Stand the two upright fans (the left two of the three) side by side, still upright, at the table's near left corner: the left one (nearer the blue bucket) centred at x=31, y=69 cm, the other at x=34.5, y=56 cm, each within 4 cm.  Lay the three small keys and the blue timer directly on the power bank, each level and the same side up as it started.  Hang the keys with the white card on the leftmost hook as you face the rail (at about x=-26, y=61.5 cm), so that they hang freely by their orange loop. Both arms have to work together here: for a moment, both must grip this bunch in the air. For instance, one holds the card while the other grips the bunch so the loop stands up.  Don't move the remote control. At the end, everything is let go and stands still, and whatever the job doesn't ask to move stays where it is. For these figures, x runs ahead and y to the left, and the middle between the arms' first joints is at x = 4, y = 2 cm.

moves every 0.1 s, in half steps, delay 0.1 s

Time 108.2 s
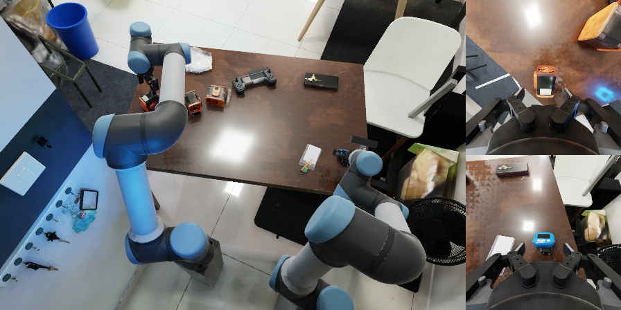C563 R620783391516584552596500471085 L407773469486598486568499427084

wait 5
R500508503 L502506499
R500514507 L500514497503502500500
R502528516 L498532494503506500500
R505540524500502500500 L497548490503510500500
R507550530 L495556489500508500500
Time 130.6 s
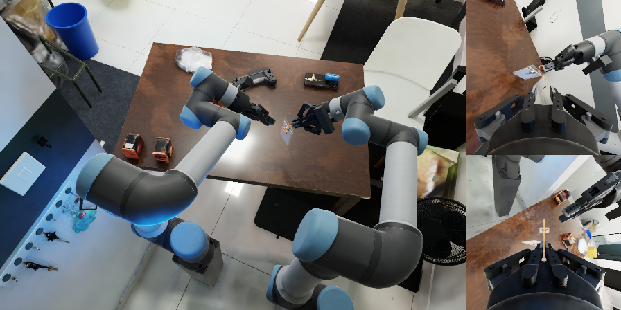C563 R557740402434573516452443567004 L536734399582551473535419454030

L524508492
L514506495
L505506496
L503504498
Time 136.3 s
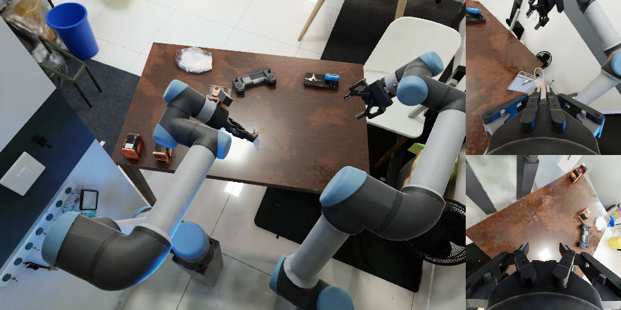C563 R612737417449586506445462574072 L513723376580555478520440422011

R598518529492500489509 L272480422538460507490
R574514523494500492508 L269490429534446510490
R547510513496500495500 L269496439528430512490
R530506508 L271502448525420514490
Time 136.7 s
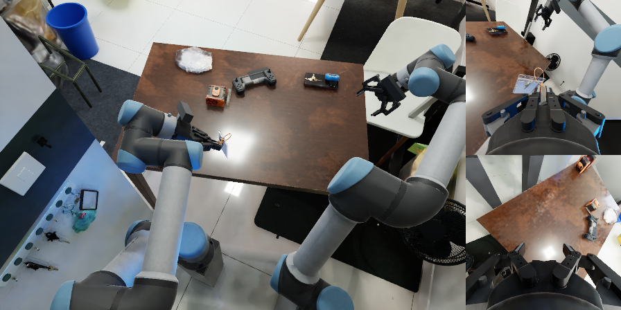C563 R625739421454589503443468576084 L485720368581559500533454418011

R517504503 L277504443518412514490
R510504500 L282506439515406514490
R507504500 L293508424509402513490
R504504499 L301510411507400512490
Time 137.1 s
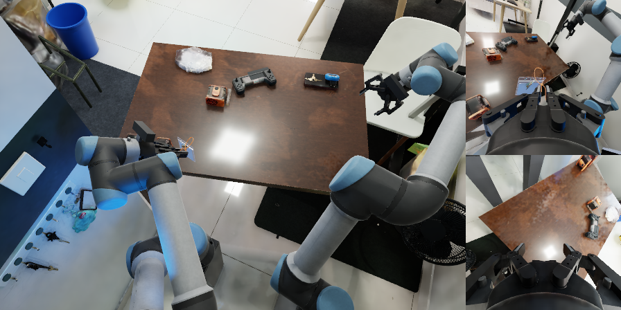C563 R627739422455589502443469576085 L458720362572562532563463431011

R504502499 L315512393503398510490
L325514380502398509490
L337518366499396506490
L349522358500394503490
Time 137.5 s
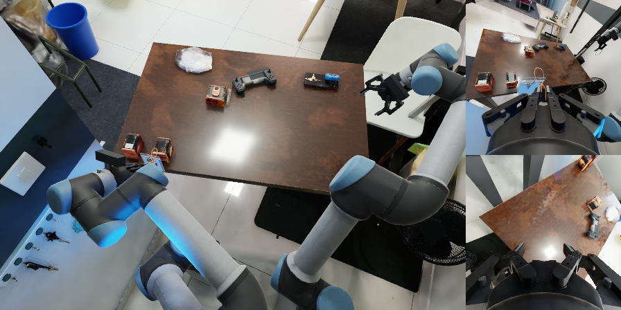C563 R628740422455589502443469576085 L435722350549563560587468463011

L350524350501394504490
L349526345502392506490
L345524336502394513490
L342522328503394518490
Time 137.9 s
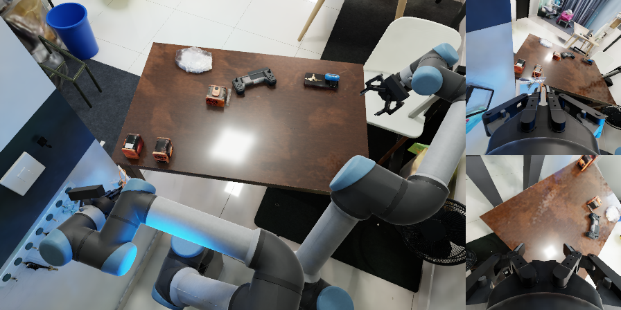C563 R628740422455589502443469576085 L416724333518564575595469504011

L344518317503396525490
L346516308504398529490
L360510302504404532490
L373508300503410535490
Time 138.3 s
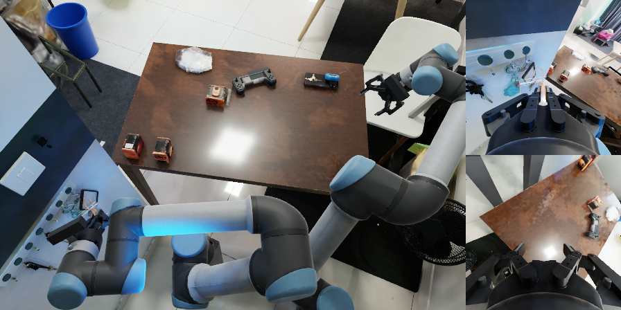C563 R628740422455589502443469576085 L397727313479562575587477544011

L394504308502418536490
L410502313502426536490
L431498328502432536490
L445498340502438536490
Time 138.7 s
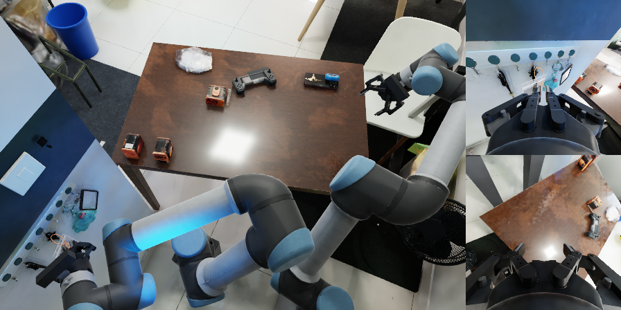C563 R628740422455589502443469576085 L382727290445556562569488571011

L460496361502446533490
L470496378502454533490
L482498404503464528490
L489498424502470523490
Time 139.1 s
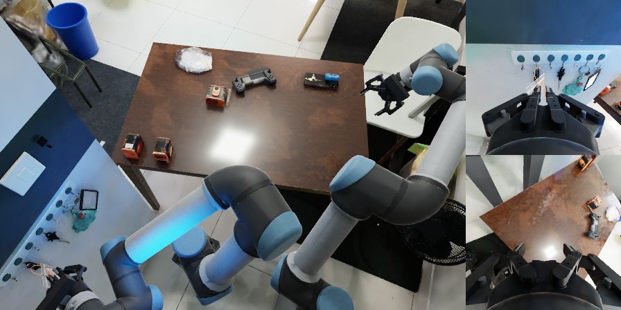C563 R628740422455589502443469576085 L376727272425546547552496586011

L495498446501480519490
L499498461502484513490
L501498477502490509490
L501500487501494504490
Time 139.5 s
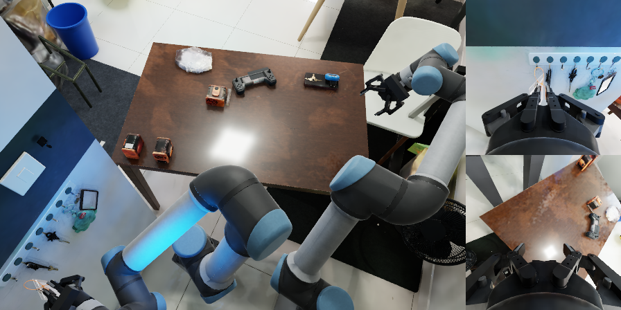C563 R628740422455589502443469576085 L375727265417539540543499590011

L501500492
L502500496
hold
hold
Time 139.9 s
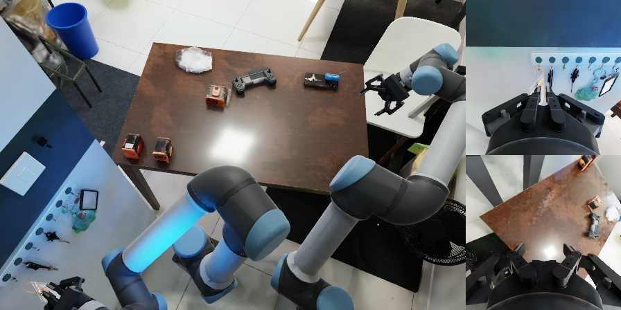C563 R628740422455589502443469576085 L375727264416538539542500591011

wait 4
L491502504
L483504507
L462510516
L445516523
L442516525
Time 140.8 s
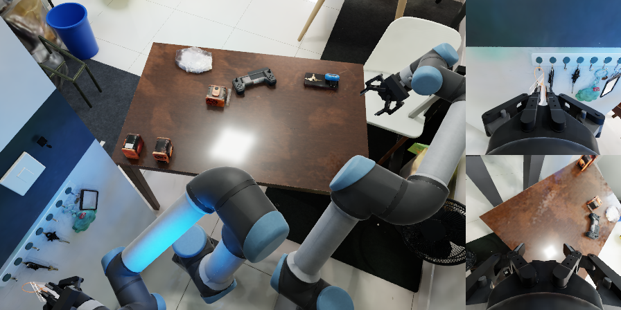C563 R628740422455589502443469576085 L373727264416538538541500591011

L442516525
L448514523
L454510522
L463514517503500508490
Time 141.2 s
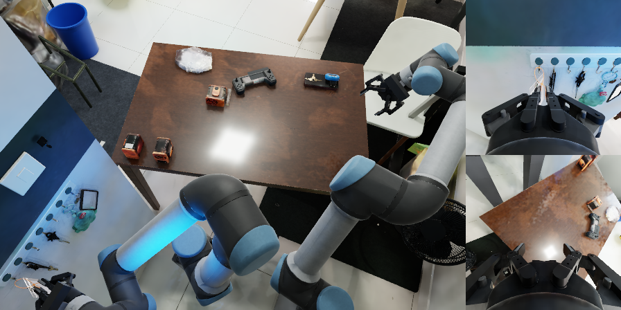C563 R628740422455589502443469576085 L367729267416538538541500591011

L471516514505500514490
L478522511509500518490
L483528510509502523490
L487530509511502525490
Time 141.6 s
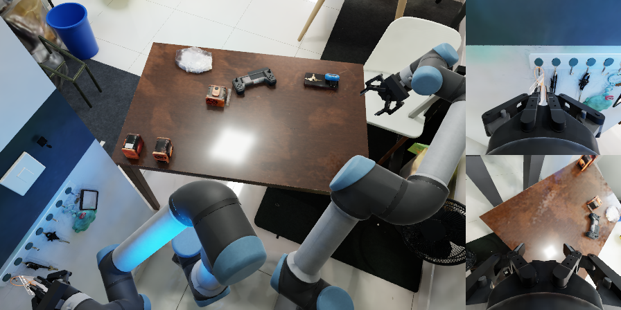C563 R628740422455589502443469576085 L363731269414533538541500591011

L489532508512502526490
L492528506511502522490
L495524506510500520490
L496516505507500512490
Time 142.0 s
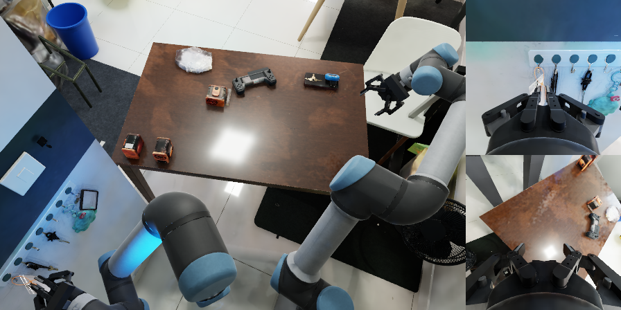C563 R628740422455589502443469576085 L361734269411522540541500591011

L498512504503500508490
L500506503
L500504503
hold
